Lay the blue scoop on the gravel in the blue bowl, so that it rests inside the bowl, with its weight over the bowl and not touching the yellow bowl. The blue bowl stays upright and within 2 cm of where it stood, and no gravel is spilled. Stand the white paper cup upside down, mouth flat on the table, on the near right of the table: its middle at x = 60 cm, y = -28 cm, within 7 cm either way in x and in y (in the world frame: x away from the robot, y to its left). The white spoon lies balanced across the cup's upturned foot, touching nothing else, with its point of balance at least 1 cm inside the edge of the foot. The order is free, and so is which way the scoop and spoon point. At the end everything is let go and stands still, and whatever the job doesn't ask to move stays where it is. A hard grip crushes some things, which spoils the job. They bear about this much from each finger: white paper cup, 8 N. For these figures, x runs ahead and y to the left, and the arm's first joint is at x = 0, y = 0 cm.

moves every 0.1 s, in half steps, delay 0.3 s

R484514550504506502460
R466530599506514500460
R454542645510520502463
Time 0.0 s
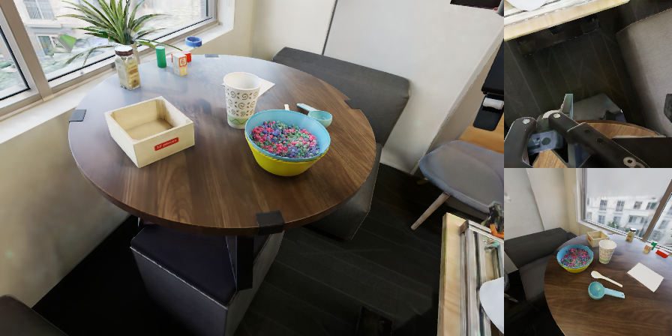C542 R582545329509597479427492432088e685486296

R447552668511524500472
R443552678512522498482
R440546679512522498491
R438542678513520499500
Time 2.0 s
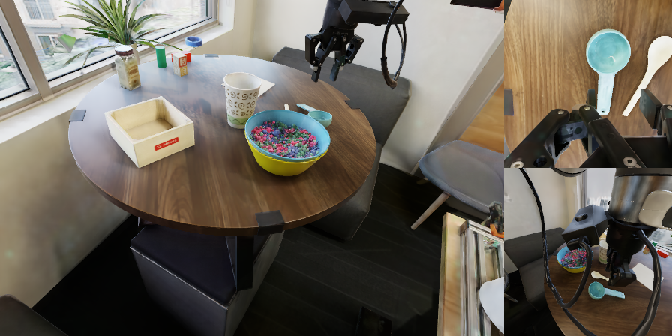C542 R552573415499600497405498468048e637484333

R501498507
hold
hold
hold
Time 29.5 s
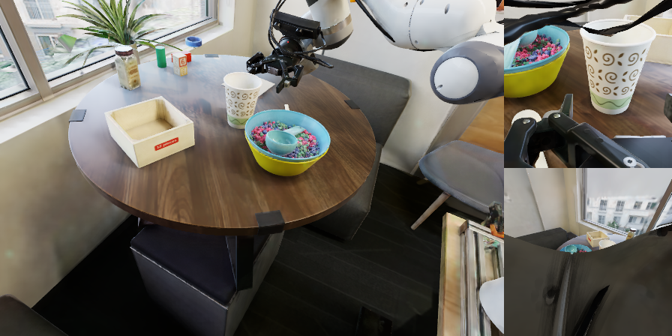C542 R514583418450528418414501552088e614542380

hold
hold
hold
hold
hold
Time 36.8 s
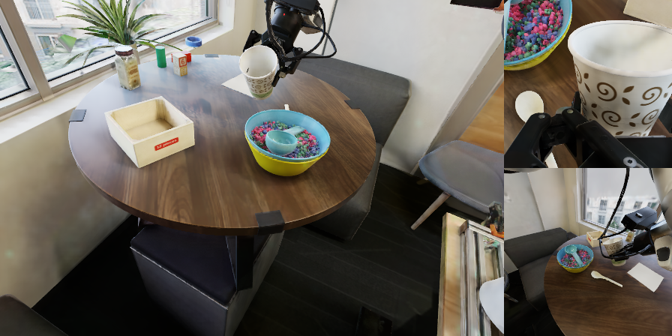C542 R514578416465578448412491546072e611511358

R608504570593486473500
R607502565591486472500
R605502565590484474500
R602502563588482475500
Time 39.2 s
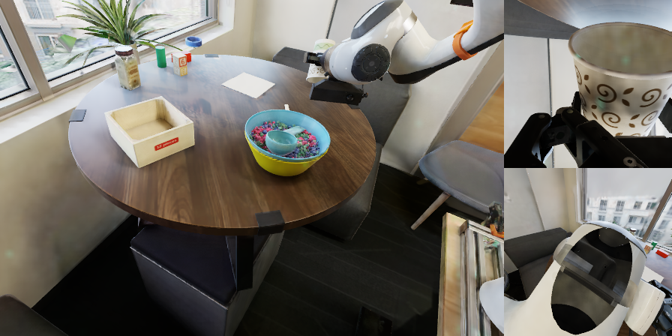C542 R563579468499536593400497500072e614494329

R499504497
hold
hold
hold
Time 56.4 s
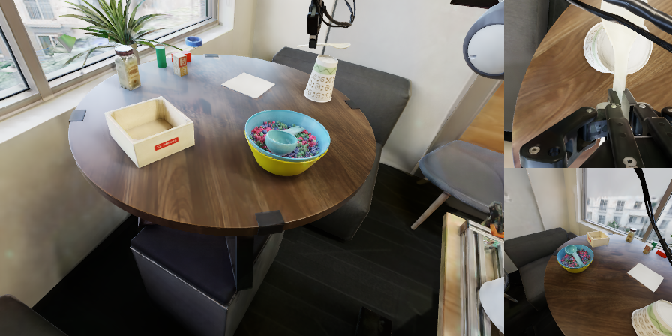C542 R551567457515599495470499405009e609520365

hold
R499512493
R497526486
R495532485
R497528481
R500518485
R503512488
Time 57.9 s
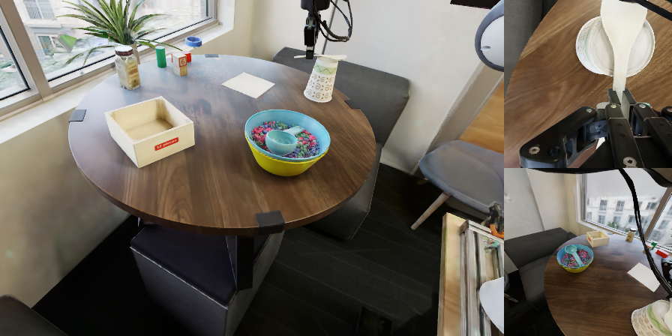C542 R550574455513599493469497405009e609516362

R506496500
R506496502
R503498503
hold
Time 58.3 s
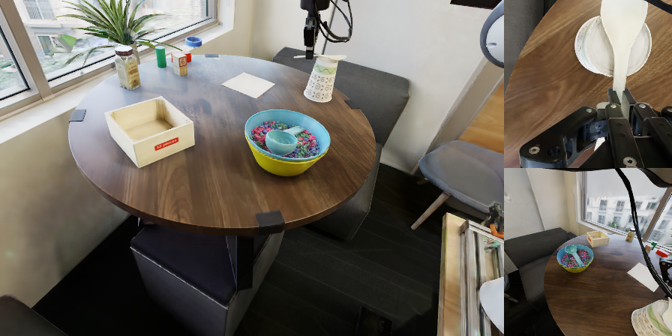C542 R550574455514599494469498405009e609515360

hold
hold
hold
R499500502499500502520
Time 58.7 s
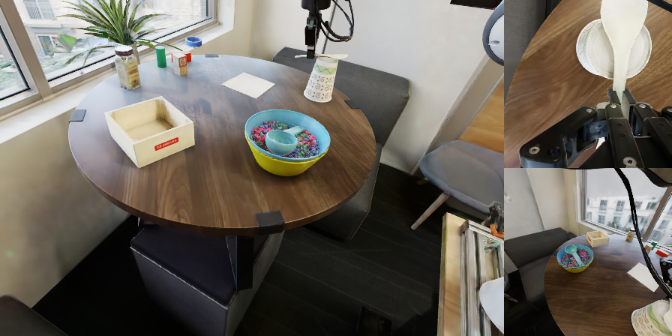C542 R551574455514599494469499405009e609514360

R499500502499500502520
R499500502499500502520
R499500502499500502511
hold
hold
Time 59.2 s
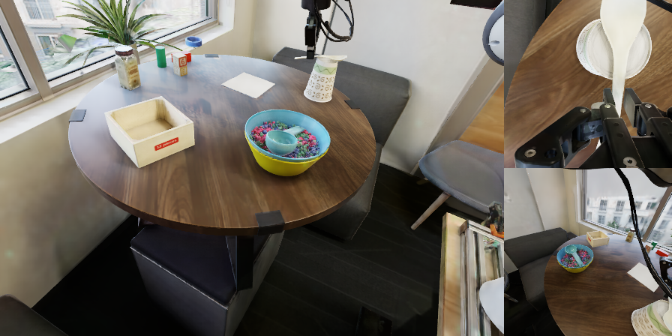C542 R551574455514599494469499405022e609514360

hold
hold
hold
R496500498
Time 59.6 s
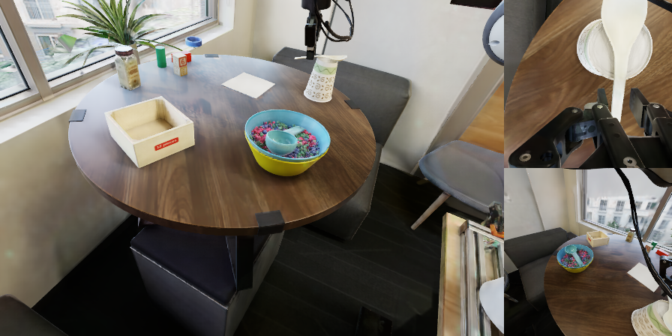C542 R551574455514599495469499405029e609514360

R494500498
R494500498
R495472496
R497442492
R503414477
R510398461
R511424463
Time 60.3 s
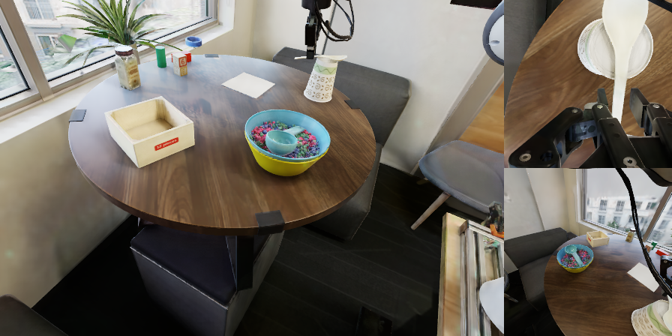C542 R551573455514599495469499405029e610514360

R509452471
R509482482
R507500488499502493500
R508506490499502493500
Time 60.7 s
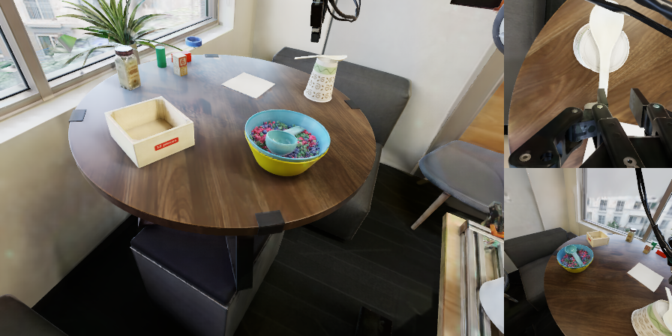C542 R551560452511599495470499405029e611512359

R508506490499502493500
R509506493500500494500
R506504496
R503502497
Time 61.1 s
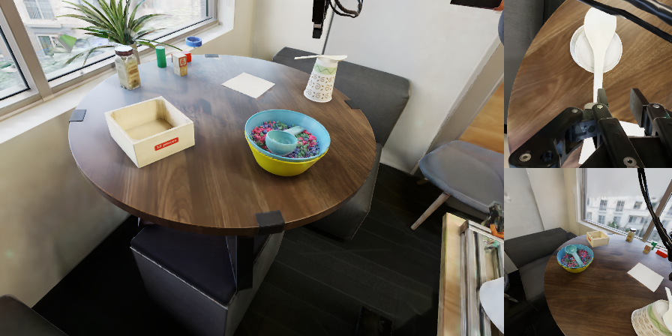C542 R551558451511599495470498405029e612511359

hold
hold
hold
hold
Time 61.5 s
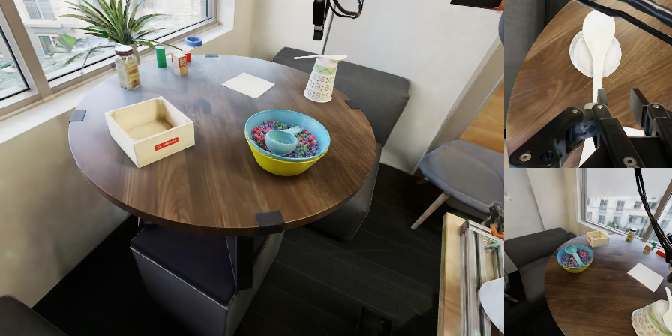C542 R551559450514599495470499405029e612511358

hold
hold
hold
hold
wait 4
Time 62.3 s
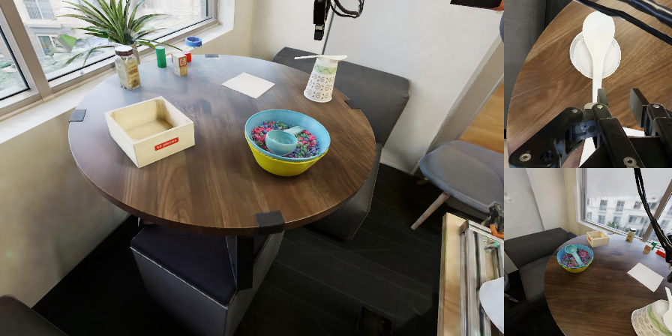C542 R552559450514599495470499405029e612511358

hold
hold
hold
hold
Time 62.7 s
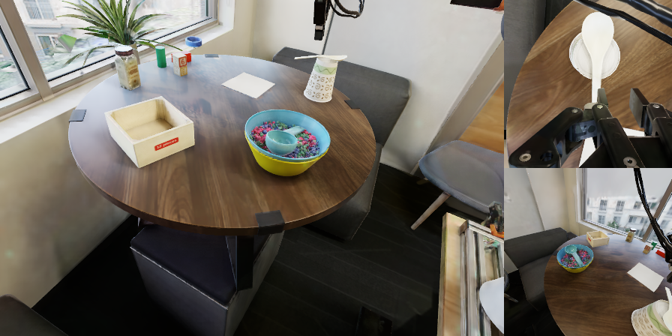C542 R552559450514599495470499405029e612510358

hold
hold
hold
hold
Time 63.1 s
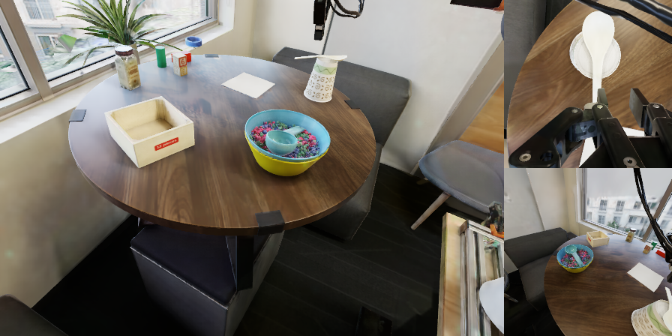C542 R552559450514599495470499405029e612510358

done
